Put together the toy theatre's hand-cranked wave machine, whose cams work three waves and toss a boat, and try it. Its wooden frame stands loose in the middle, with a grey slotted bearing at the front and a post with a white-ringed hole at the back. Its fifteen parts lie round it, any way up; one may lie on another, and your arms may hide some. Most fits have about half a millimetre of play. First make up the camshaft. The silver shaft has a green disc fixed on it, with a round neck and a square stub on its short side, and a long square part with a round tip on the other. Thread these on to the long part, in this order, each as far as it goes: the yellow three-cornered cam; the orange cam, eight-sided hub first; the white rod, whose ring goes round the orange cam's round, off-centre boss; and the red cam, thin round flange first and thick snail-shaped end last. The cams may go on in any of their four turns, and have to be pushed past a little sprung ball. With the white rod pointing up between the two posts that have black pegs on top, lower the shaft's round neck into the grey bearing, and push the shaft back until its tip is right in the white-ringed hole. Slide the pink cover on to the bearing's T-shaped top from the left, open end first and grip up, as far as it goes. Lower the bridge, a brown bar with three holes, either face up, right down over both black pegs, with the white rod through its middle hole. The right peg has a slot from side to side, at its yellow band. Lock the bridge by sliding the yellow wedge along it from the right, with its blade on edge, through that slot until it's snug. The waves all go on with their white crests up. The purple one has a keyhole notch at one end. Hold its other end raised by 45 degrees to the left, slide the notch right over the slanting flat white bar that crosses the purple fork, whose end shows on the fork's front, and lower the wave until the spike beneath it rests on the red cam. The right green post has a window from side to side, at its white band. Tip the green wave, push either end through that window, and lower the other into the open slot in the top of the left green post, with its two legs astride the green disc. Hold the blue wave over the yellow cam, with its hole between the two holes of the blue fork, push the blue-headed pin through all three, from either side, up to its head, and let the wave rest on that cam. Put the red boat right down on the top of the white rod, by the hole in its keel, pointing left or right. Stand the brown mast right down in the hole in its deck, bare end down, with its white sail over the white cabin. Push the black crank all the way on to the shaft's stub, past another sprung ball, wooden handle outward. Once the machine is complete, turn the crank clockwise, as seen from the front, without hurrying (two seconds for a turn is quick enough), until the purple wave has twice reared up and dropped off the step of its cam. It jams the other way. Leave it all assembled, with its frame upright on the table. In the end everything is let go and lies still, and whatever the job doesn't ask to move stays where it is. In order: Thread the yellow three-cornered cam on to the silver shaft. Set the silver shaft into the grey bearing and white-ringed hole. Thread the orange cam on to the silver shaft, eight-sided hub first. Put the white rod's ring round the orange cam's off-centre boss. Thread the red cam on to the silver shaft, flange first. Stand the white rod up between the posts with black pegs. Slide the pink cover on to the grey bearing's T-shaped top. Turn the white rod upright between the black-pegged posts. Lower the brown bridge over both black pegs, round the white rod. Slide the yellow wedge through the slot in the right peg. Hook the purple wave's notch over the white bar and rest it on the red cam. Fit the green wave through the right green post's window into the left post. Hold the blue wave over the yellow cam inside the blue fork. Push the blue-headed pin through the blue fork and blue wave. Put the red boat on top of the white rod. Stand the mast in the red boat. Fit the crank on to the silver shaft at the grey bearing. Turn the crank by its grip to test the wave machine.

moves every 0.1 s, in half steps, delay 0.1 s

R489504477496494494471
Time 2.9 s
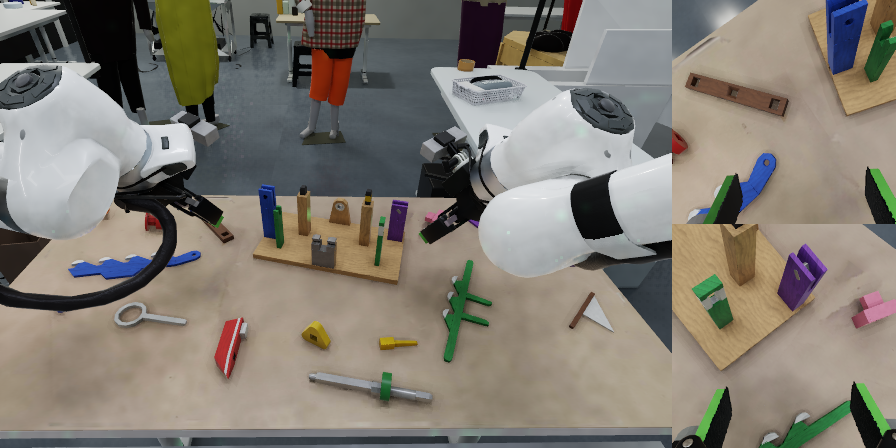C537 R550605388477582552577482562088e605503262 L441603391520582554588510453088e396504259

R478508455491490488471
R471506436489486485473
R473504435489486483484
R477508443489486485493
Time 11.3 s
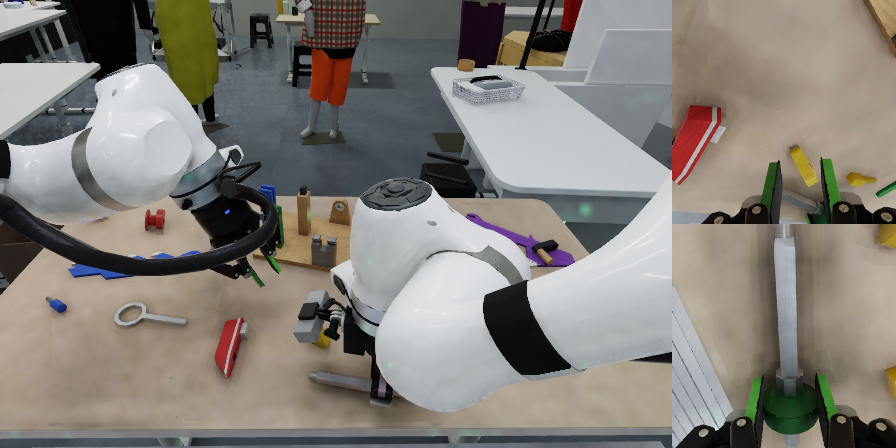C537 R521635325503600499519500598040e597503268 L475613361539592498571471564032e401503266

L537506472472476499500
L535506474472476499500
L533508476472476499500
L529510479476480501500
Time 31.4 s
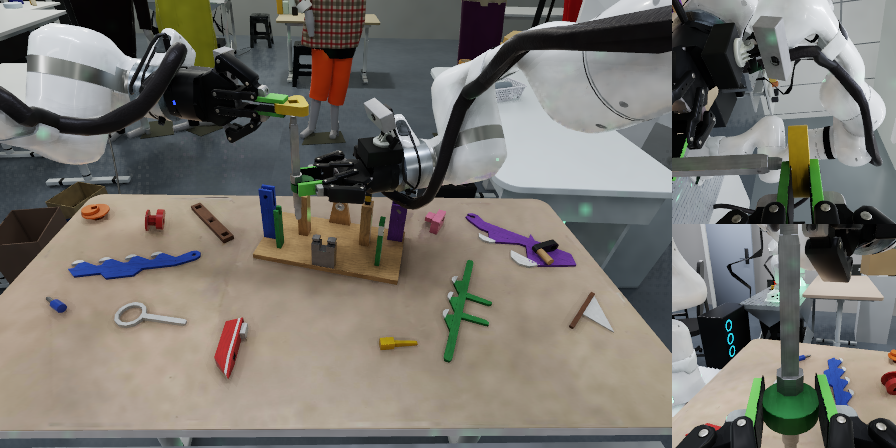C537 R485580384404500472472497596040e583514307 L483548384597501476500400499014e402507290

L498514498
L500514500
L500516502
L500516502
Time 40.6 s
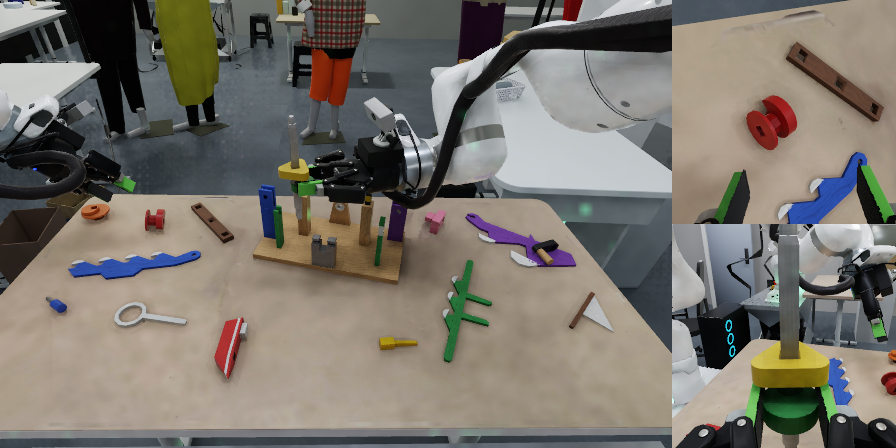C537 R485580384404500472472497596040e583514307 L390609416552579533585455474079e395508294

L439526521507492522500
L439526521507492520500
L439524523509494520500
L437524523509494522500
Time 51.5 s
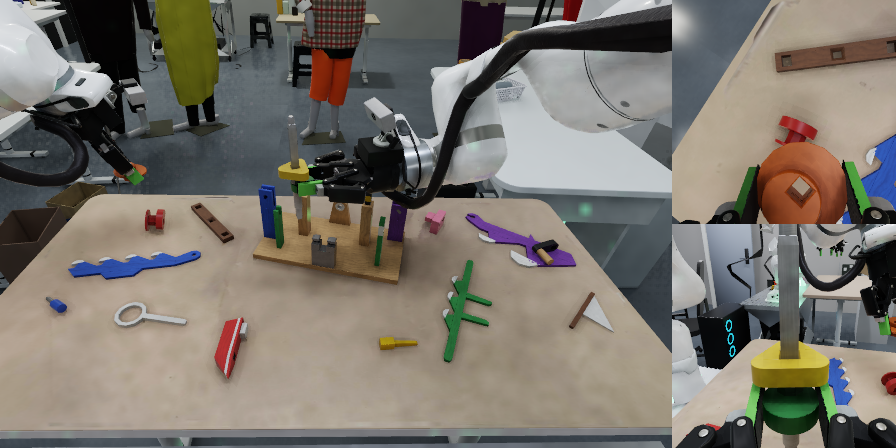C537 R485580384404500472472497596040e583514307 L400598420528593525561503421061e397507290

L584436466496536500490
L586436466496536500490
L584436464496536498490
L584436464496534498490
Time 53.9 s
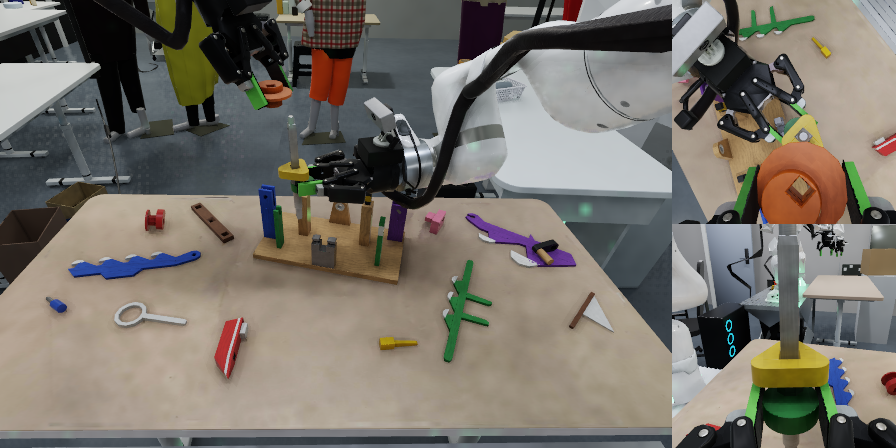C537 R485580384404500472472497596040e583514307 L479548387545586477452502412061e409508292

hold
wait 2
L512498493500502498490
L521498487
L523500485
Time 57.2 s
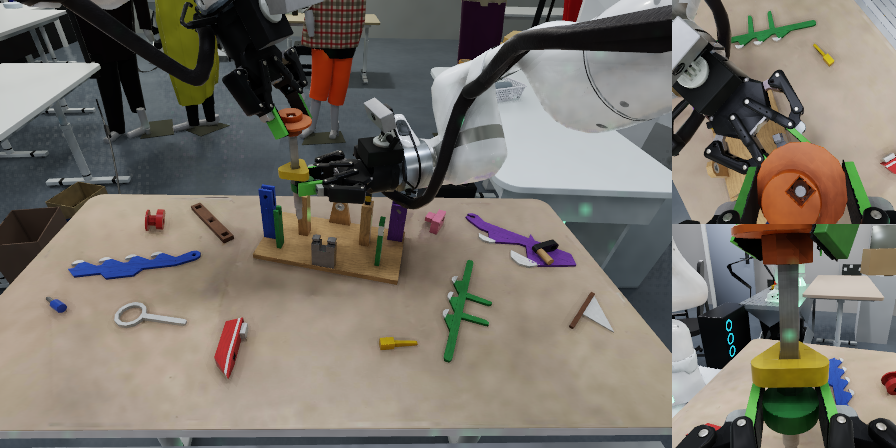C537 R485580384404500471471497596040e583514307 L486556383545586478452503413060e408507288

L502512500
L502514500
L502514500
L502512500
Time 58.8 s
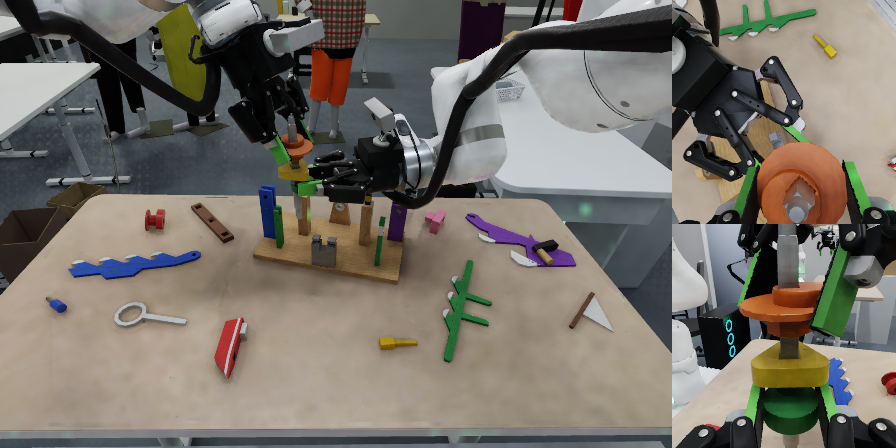C537 R485580384404500472472497596040e583514307 L487567383545587478452503413060e408507288

L502512500
L502512500
L502512500
L502512500
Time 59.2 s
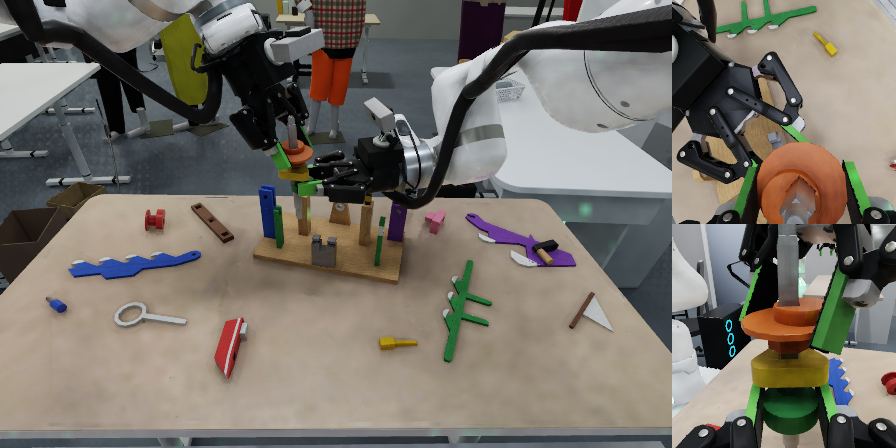C537 R485580384404500472472497596040e583514307 L487570383545587479452504413060e408507288

L502514500
L502512500
L500506500
L500504500
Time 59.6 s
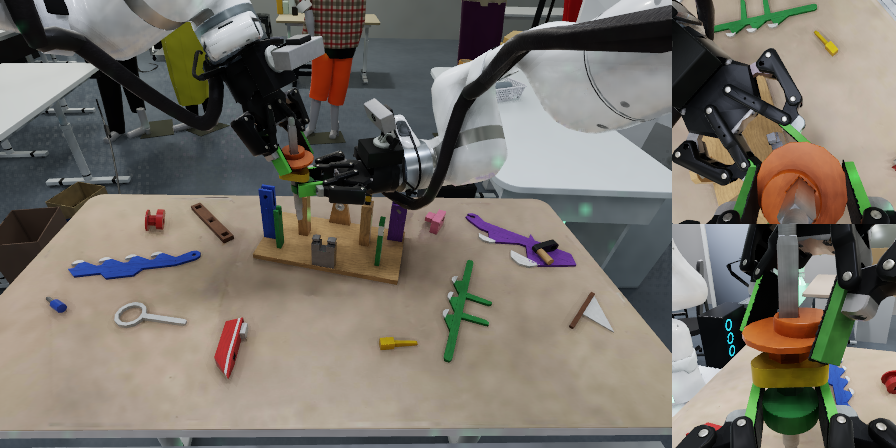C537 R485580384404500472472497596040e583514307 L487571383545586479452504413060e408507288

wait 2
L500504500
L500504500
L500504500
L500504500
L500504500500500500514
L500504500500500500510
L500506500500500500510
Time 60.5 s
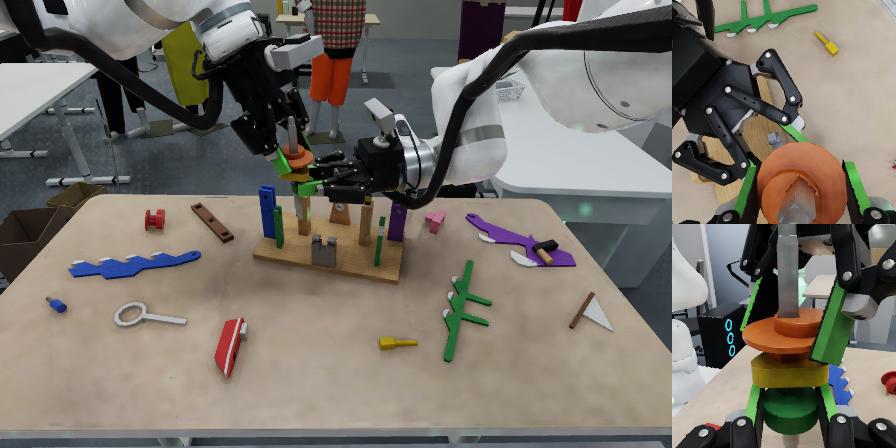C537 R485579384404500471471497596040e583514307 L487572383546586479452504413064e408507287

R502508502
R502512500 L502496500
R500506500
hold
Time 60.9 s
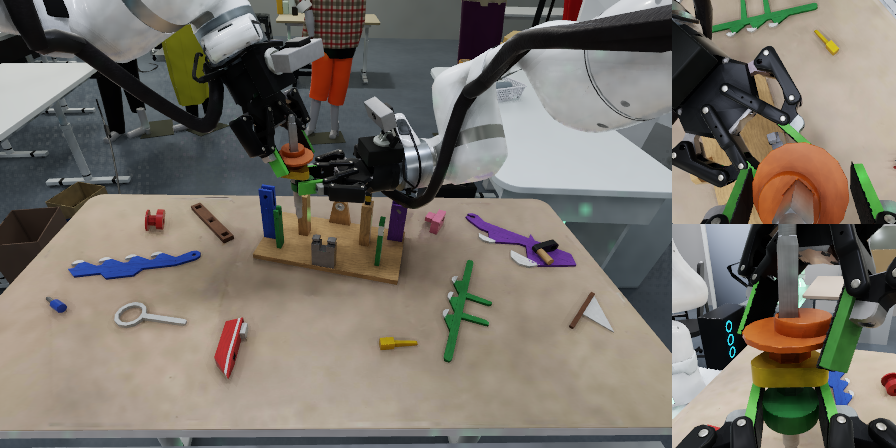C537 R485579384404500472472497596040e583514307 L487572383546586479452504413071e408507287

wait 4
L486474505
L473448513
L450442505500498506500
L438460491501496514500
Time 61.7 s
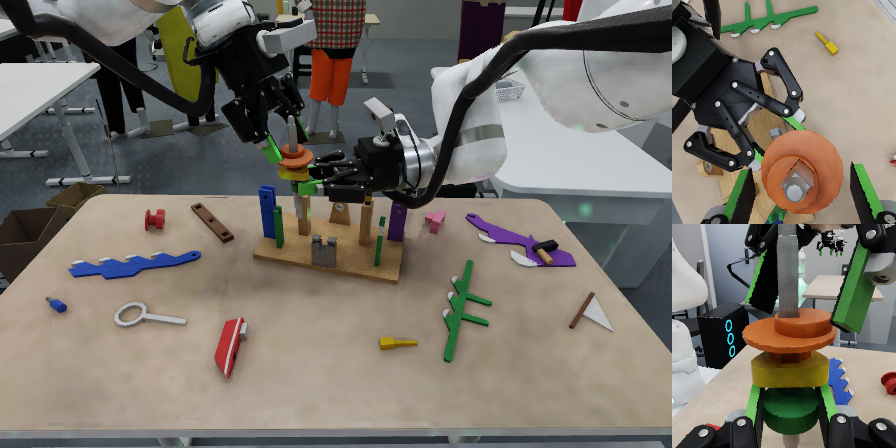C537 R485580384404500472472497596040e583514307 L483565384546586479452504412071e407506287

L441472485503496516500
L439486477503494516460
L433504471503494516460
L434516467505494516461
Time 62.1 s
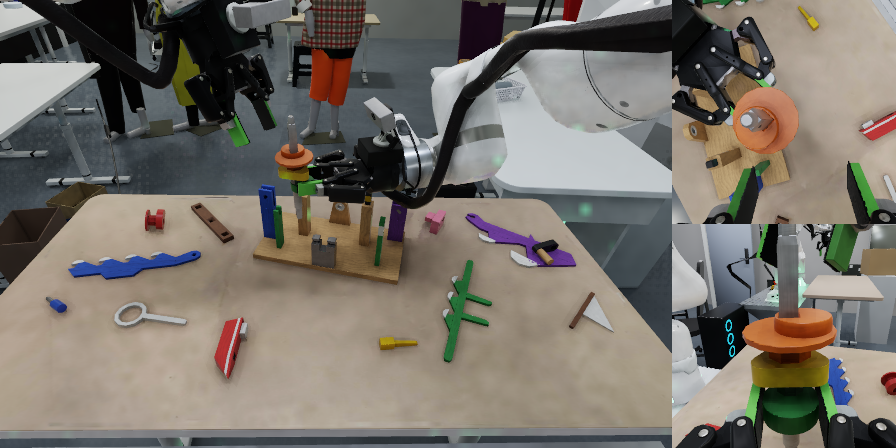C537 R485580384404500472472497596040e583514307 L469560380535592482455499410057e403505281

L459510478503496510471
L463524482503496512481
L459544482503494516490
L447552475505494518500
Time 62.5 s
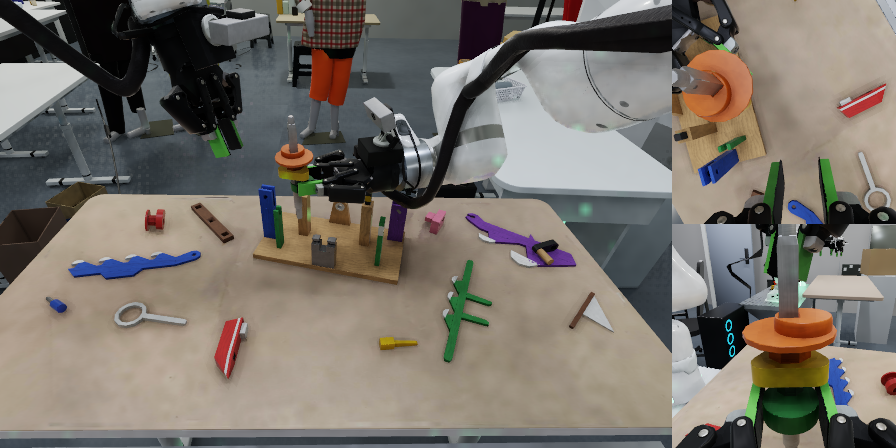C537 R485580384404500472472497596040e583514307 L460566376526595484459496409028e399504274

L465528480505496510500
L469532484505496510500
L467548486505494514500
L457564480507494518500
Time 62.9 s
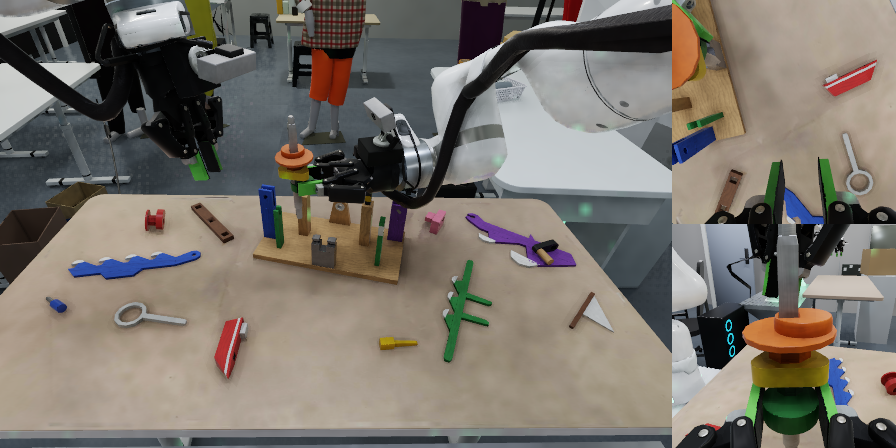C537 R485580384404500472472497596040e583514307 L452573372518598488463495407028e396504268

L471540486505496510500
L473538487505496510500
L469548486505494514500
L463566482507494518500
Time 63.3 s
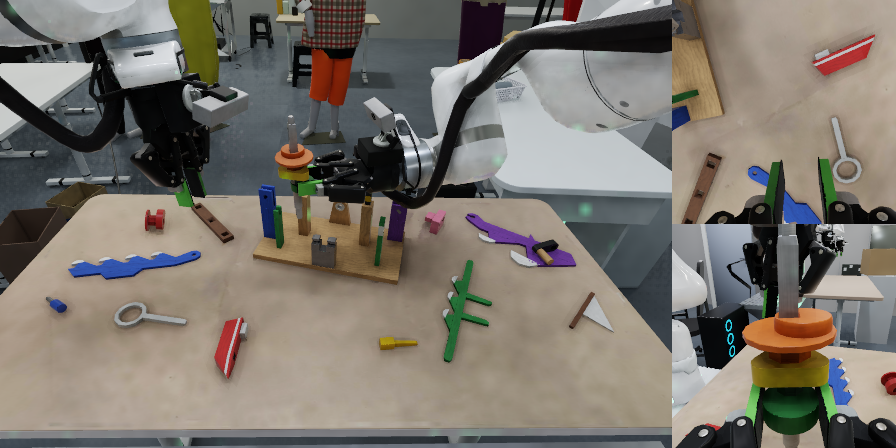C537 R485580384404500472472497596040e583514307 L446581369511599491466495406028e394504264

L477544489505496510500
L474540491505496510500
L469548488507494514500
L465566482509494518500
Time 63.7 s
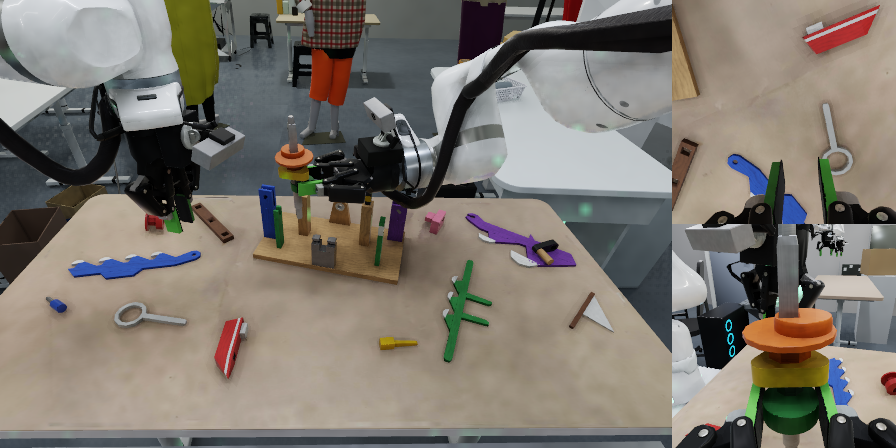C537 R485580384404500472472497596040e583514307 L439593366500600494471495404028e393504261

L477544487505496510500
L474538491505496510500
L469546488507494514500
L465566482509494516500
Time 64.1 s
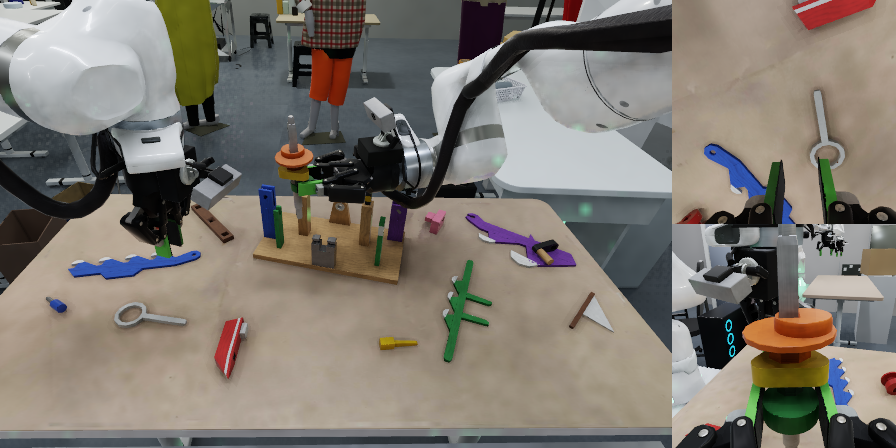C537 R485580384404500472472497596040e583514307 L435601363492600497475495403028e393504259

L479546489507498510500
L474538493507498510500
L473542489507496512500
L471552484507496512500
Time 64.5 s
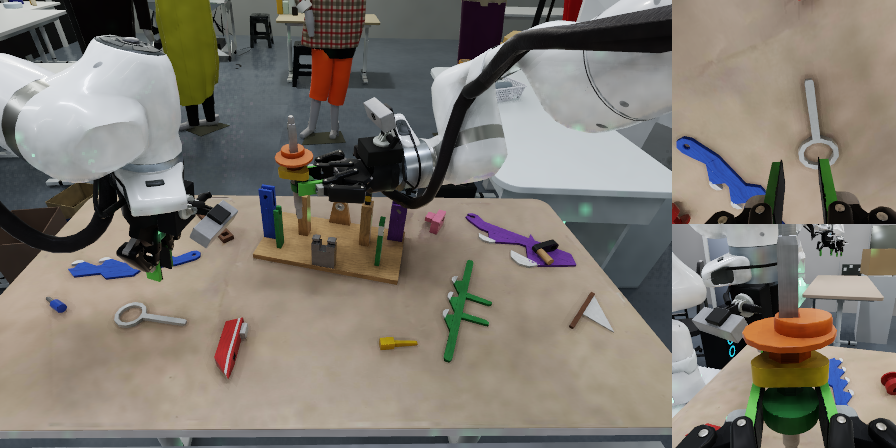C537 R485580384404500472472497596040e583514307 L429611361484599501478497402028e394504258

L478542491505496510500
L486520497504498508500
L492520500
L492522502504500502500
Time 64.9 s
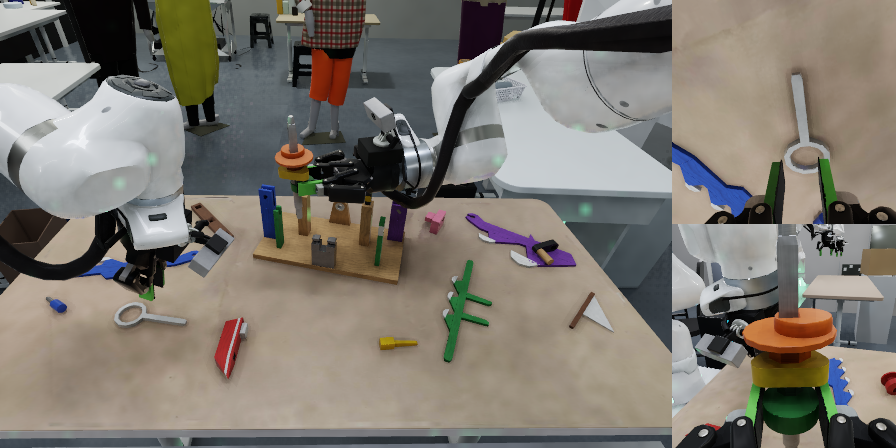C537 R485580384404500472472497596040e583514307 L425619358477597503481499402028e395504258

L490524501
L494518502502500502500
L496514502
L494514502502500504500
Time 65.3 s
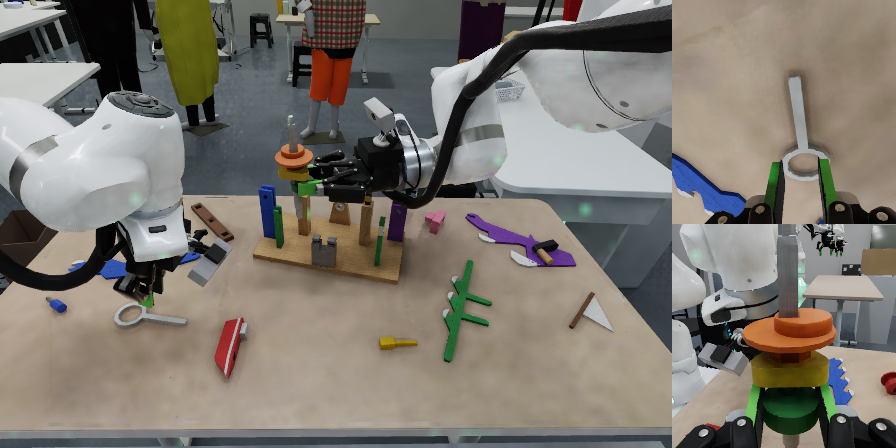C537 R485580384404500472472497596040e583514307 L424623358476597504481499402028e396504259

L494516502
L494518500
L496510502
L498504502
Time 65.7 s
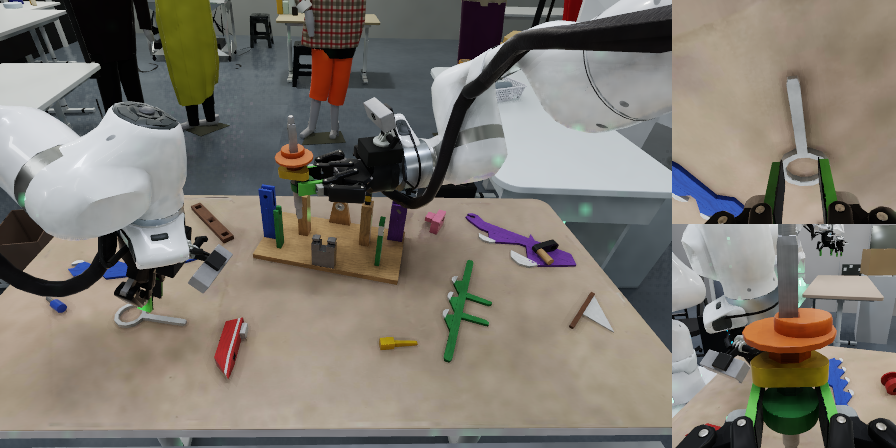C537 R485580384404500472472497596040e583514307 L423626358475597504482499402028e397504260

hold
hold
hold
L500518500502498500500
L498534500502496500500
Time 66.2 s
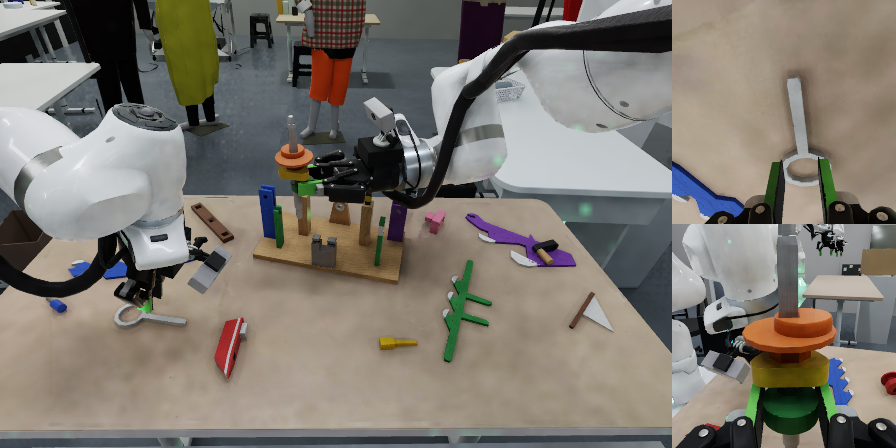C537 R485580384404500472472497596040e583514307 L423626358475597505482500402028e397504261

L498536500
L496526504500498500500
L494516504
L494518502
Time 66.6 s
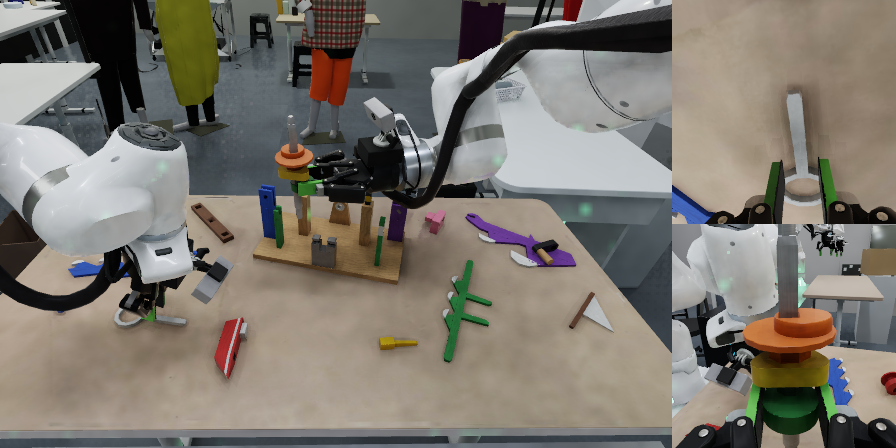C537 R485580384404500472472497596040e583514307 L422632358475597504484500401028e398503265

L496518502
L496516502
L496512502
L496512502
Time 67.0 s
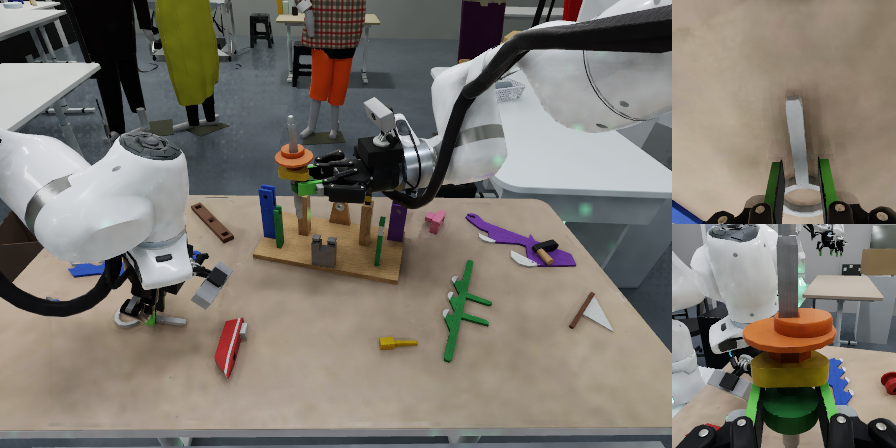C537 R485580384404500472472497596040e583514307 L421635358475597504484500401028e399503267

L496512502
L496508502
L498504500
L500500500500498500472
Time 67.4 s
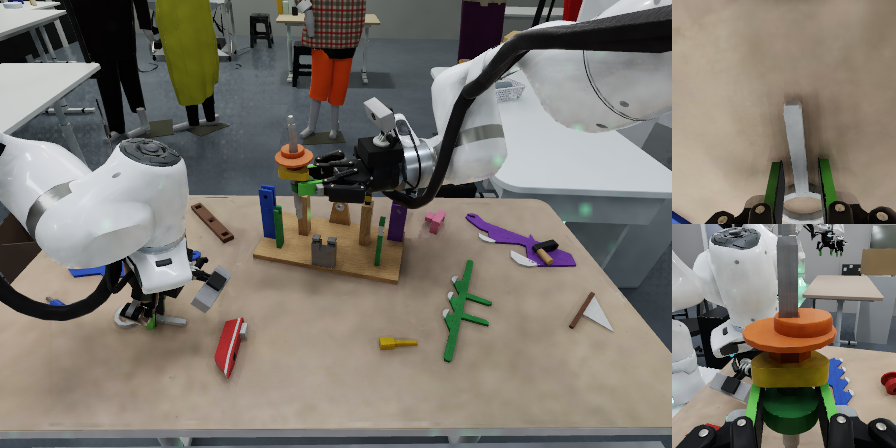C537 R485580384404500472472497596040e583514307 L421637358475597504484500401028e399503268

L500500500500498500472
L500500500500500500476
L500500500500500500486
L500500500500500500491
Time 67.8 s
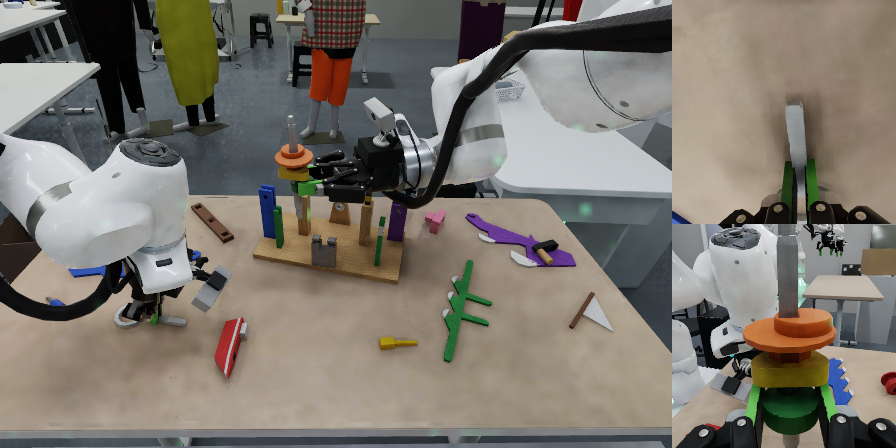C537 R485580384404500472472497596040e583514307 L421637358475597504485500401009e399503267

L500500500500500500491
L500500500500500500491
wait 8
R507516480500502496490 L500470500
R514534463503502490490 L500442500
R521544445505502486490 L507428490500512498491
R521540445505500486490 L513440479498522494491
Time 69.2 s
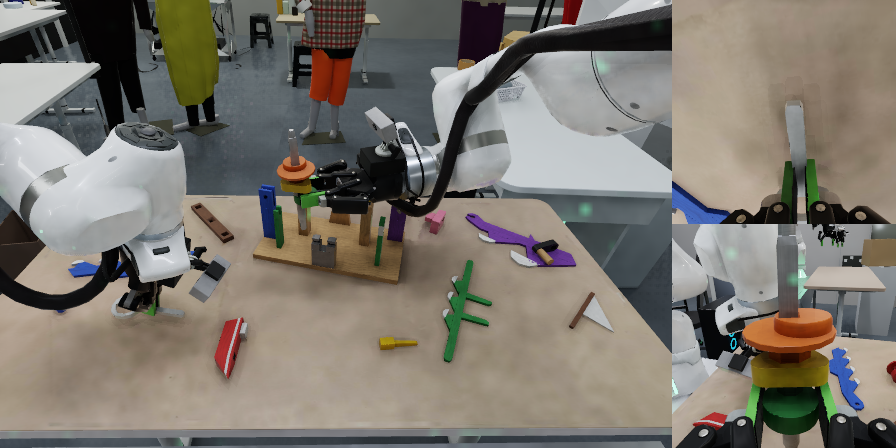C537 R487585380404505472472498596040e585513305 L421629359475597505483501402009e397504263

R521540449503500488490 L515458473496522492491
R519544449503500488490 L515456473496522492491
R521546447505502486490 L520454471498524492491
R519542447505502486490 L522458467500524492491
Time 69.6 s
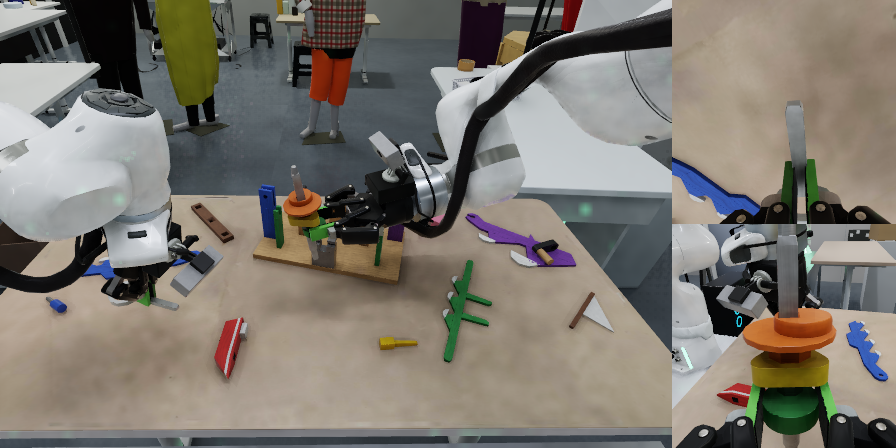C537 R491594369405514472471498596040e588510299 L424619354480598508466501406009e391506251

R518534453505502488490 L520454465500526492491
R516532459503500490490 L524448463498530492491
R511522473502500492490 L520458471498522494491
R505508484 L518460471500522494491
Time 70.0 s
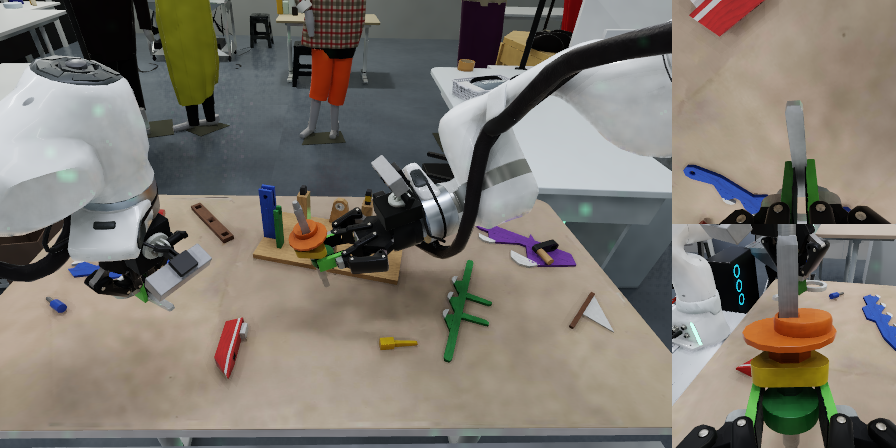C537 R495601361406523473472499596040e591507294 L429609348487599511448503414009e382510240

R502500496 L522456469500530494491
L520458469500522494491
L518456469502522494491
L524456471502528494491
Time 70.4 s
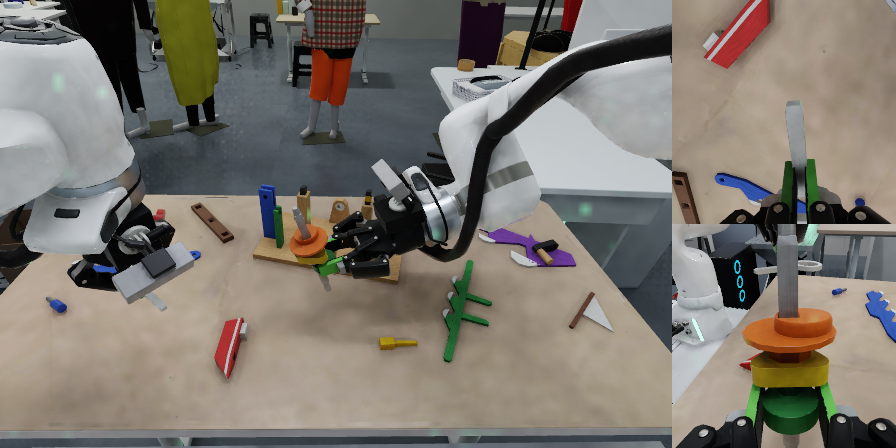C537 R495602360407524473472498596040e592507293 L433600342493599514434506425009e374515233

L522460471502522494491
L516456469502522496491
L522454471502528496491
L521458473502522494491
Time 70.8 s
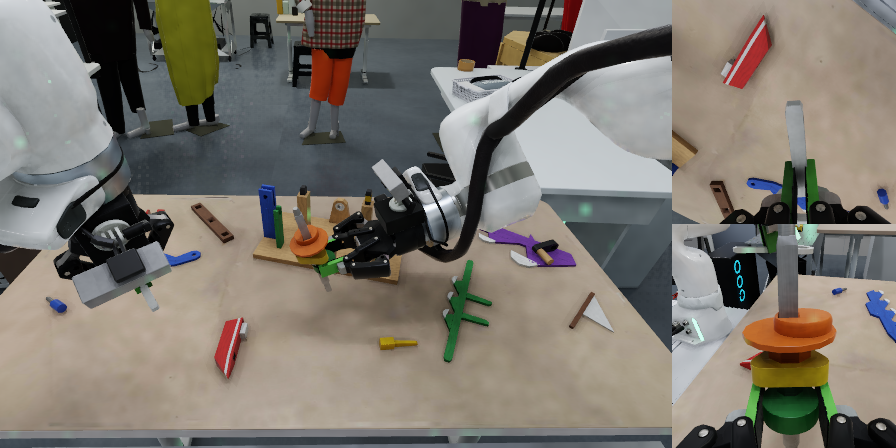C537 R495602359407524473472498596040e592507293 L439590336500598518420510441009e366521229

L522456471504522494491
L525456473504530496491
L525460473504522496491
L525456475504522496491
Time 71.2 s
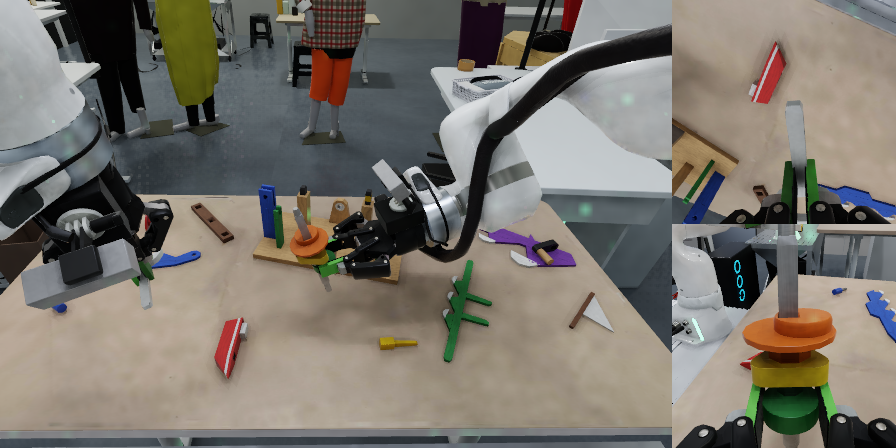C537 R495602359407524473472498596040e592507293 L443582332506598520412515455009e359525228

L531454478506528496491
L529458479504522496491
L531460484504522498491
L541458490508528496491
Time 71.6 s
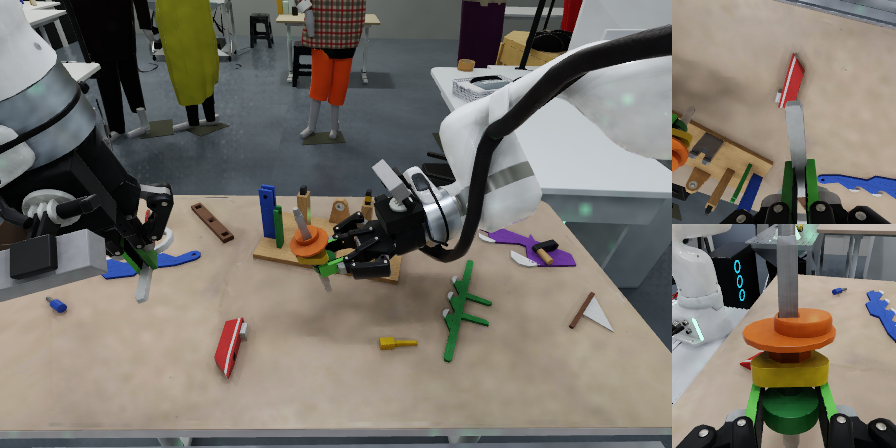C537 R495602359407524473472498596040e592507293 L449573328512597522406518472009e355527230

L537462490506522496491
L542470500506522498491
L551472515508528498491
L547476514508520498491
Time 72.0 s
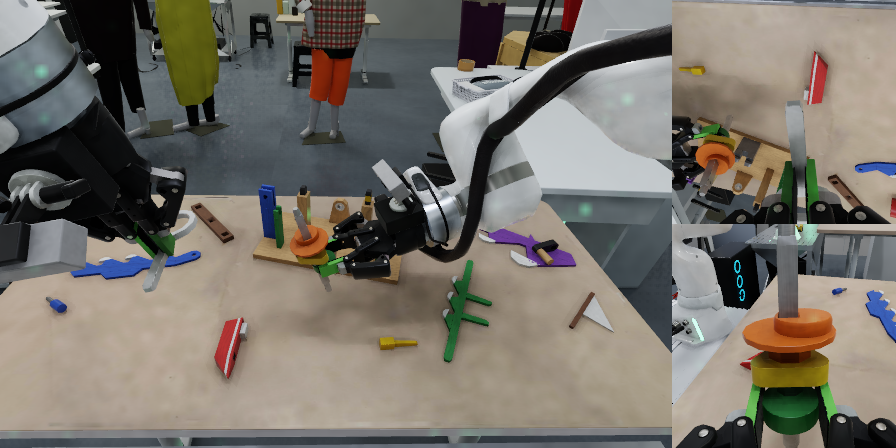C537 R495602359407524473472498596040e592507293 L457566327518595525403521491009e353526234

L543490524508520498491
L546498538512528497491
L542502536508522496491
L540506538508520498491
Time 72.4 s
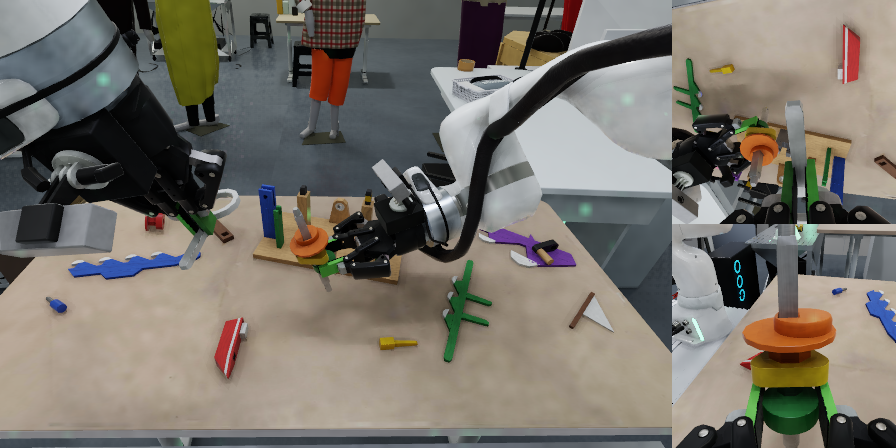C537 R495602359407524473472498596040e592507293 L468564334525593527403523511009e356520242

L544502542512526499491
L536506538508522498491
L536510536508520500491
L534500532512520499491
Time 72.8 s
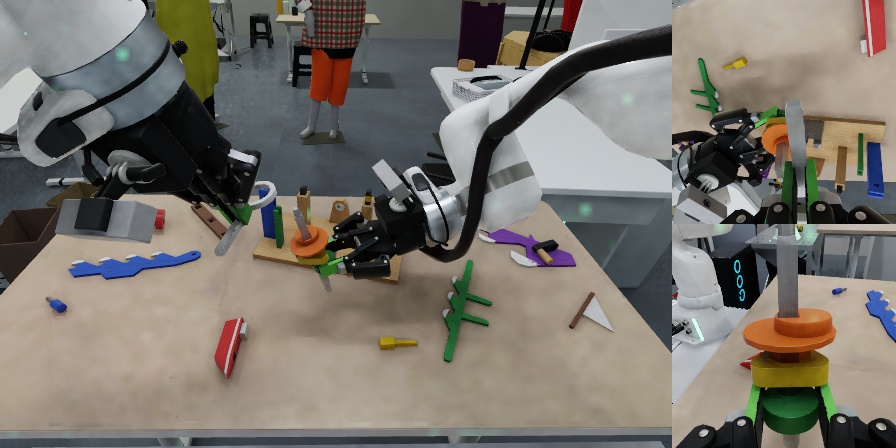C537 R495602359407524473472498596040e592507293 L475565340529591529406522526009e359516248

L532504534510518499491
L525508525506512498491
L515510515504508500491
L510514507
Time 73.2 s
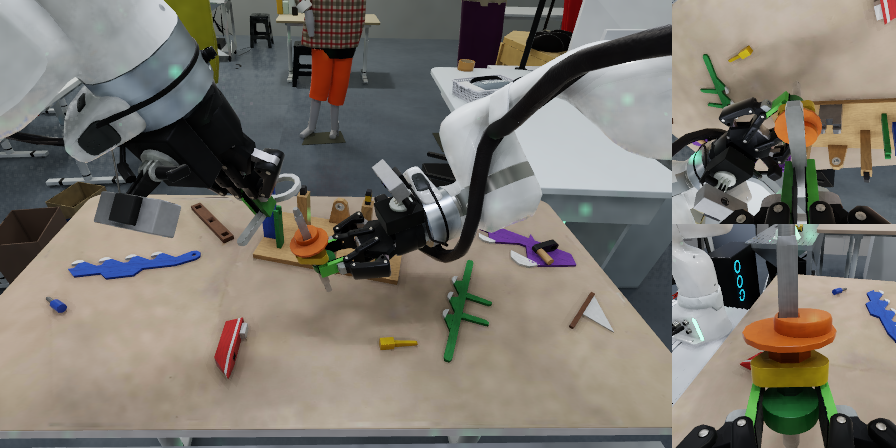C537 R495602359407524473472498596040e592507293 L480566346533589531410520538009e362513253

L508518504
L510516505502502498491e495500516
L508512504e493500518
L508512504502502498491
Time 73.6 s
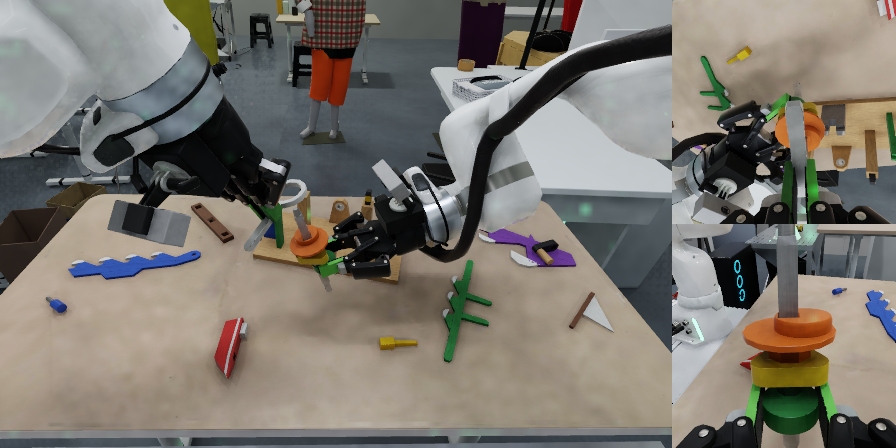C537 R495602359407524473472498596040e592507293 L482569347534589531410520539009e363513255

L506510504
L506510504502502500491
L502506502
hold
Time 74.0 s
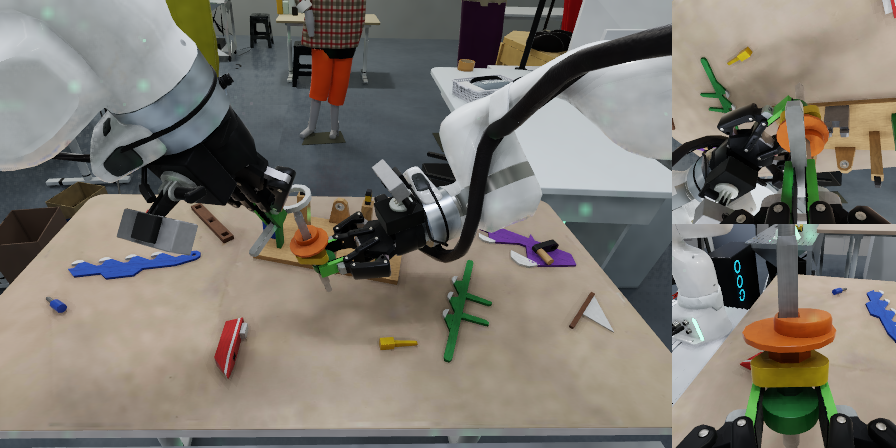C537 R495602359407524473472498596040e592507293 L483572347534589531411520541009e363513257

hold
hold
L500502500502502498491
L500506500504502498491
L504524502
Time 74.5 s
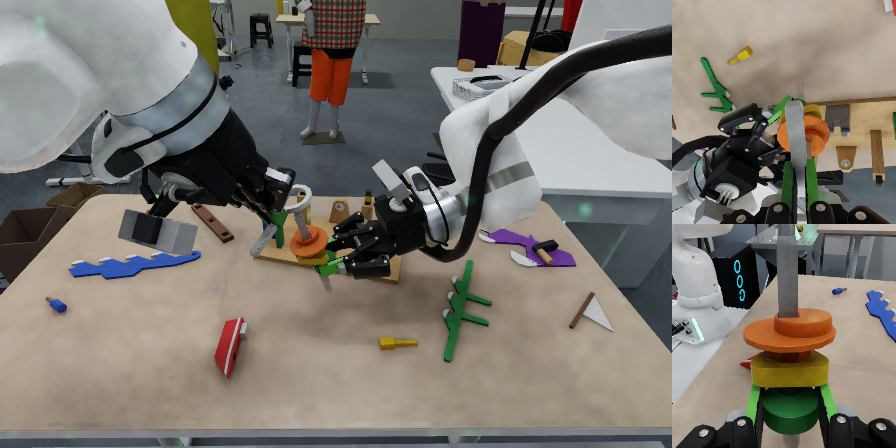C537 R495602359407524473472498596040e592507293 L483572347535588532411520542009e363512257

L510538503
L514546505
L514540507
L508524504
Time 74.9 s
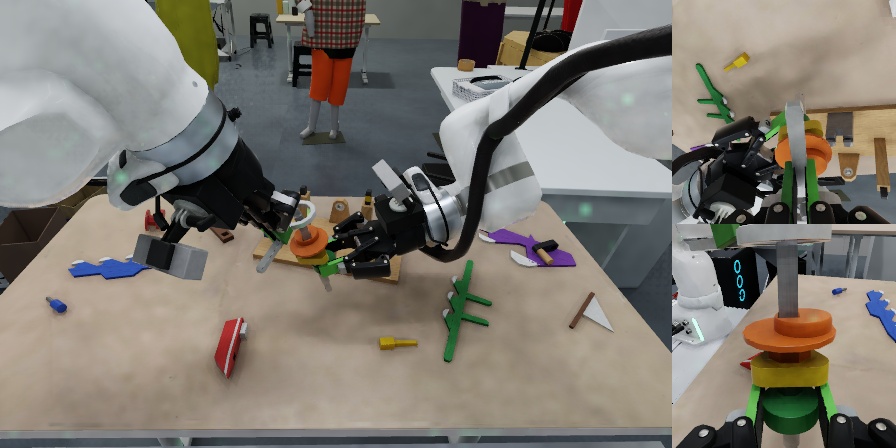C537 R495602359407524473472498596040e592507293 L485579348535588532412520542009e365512257

L506518502
L506518504
L508522504
L508518504
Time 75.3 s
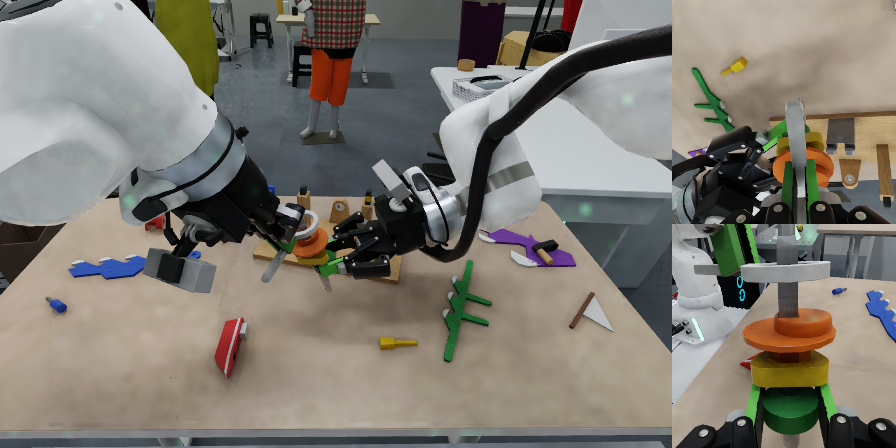C537 R495602359407524473472498596040e592507293 L486584348535588532412520542009e366511258

L506512502
L502506508
L499504514e501498514
L497504518e501498516
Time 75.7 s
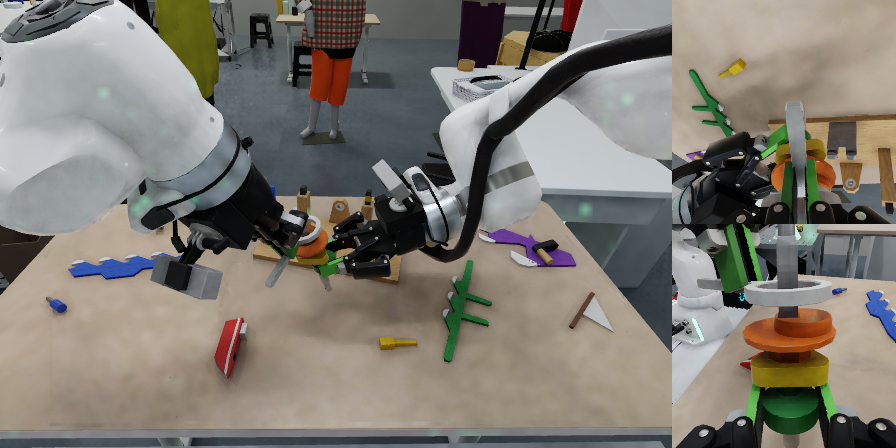C537 R495602359407524473472498596040e592507293 L486586349535588533411520542009e368510259

L501502510
L504500504
L504498500
hold
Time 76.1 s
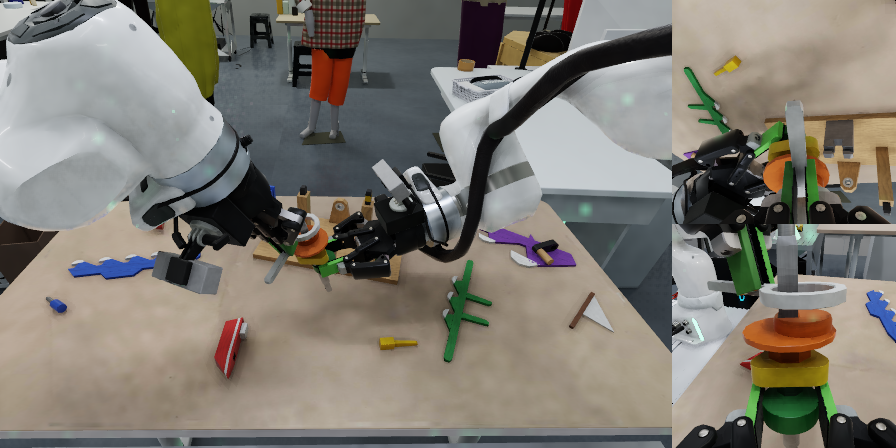C537 R495602359407524473472498596040e592507293 L486586351535588533412520542009e368510261

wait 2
L504506502498500500491
L506510502496500500491
L506514502
L506512500
L504510500
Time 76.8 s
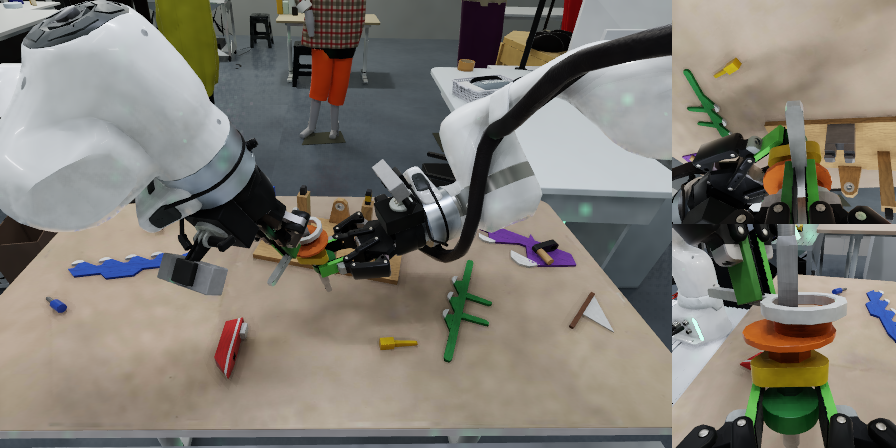C537 R495602359407524473472498596040e592507293 L487588351535588531411520542009e369509262

L504510500
L504512502
L504512502
L502506500
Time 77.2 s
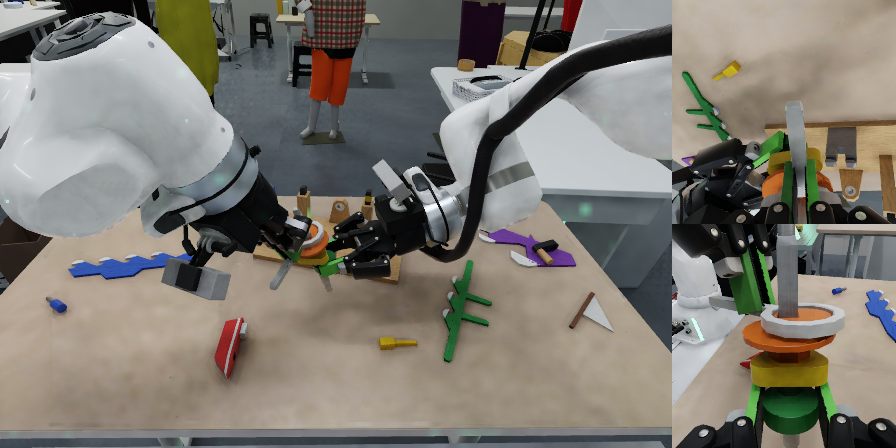C537 R495602359407524473472498596040e592507293 L487590351535588531411521542009e370509263

hold
hold
hold
L500500500500500498514
L500500500500500498510
